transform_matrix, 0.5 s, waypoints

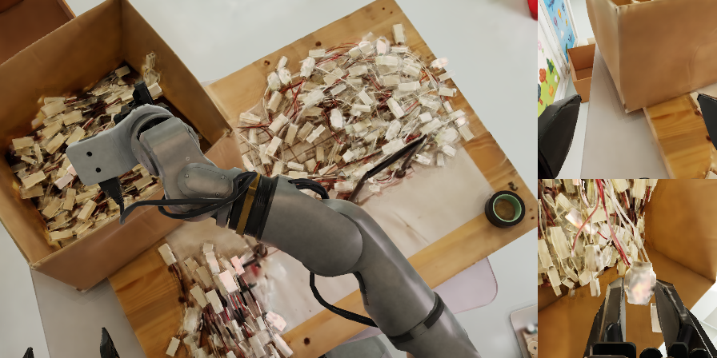R 440 25 174, 64 9 -76, 77 -5 64, 21. L 231 215 147, 92 -23 -32, -24 -97 1, 82. Camera 107 19 873, 25 -14 -96, -48 -87 0
right matrix: -0.022 0.767 0.641 0.440 0.995 -0.045 0.088 0.025 0.096 0.640 -0.763 0.174; gripper: 0.021
left matrix: 0.315 -0.241 0.918 0.231 -0.067 -0.970 -0.232 0.215 0.947 0.012 -0.322 0.147; gripper: 0.082

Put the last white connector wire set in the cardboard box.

right matrix: -0.040 0.723 0.690 0.457 0.998 -0.008 0.066 0.026 0.054 0.691 -0.721 0.151; gripper: 0.000
left matrix: 0.315 -0.239 0.918 0.231 -0.066 -0.971 -0.231 0.215 0.947 0.012 -0.321 0.147
